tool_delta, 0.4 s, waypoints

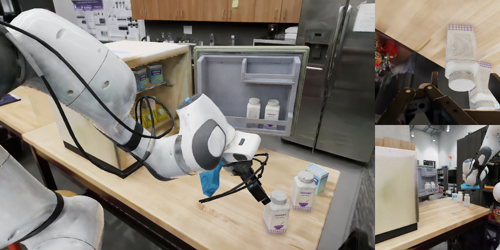R 186 475 523, 56 83 1, -8 4 100, 67. Camera 622, -2 44 90, 100 4 0

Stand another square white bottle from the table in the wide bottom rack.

R492509500497499503499
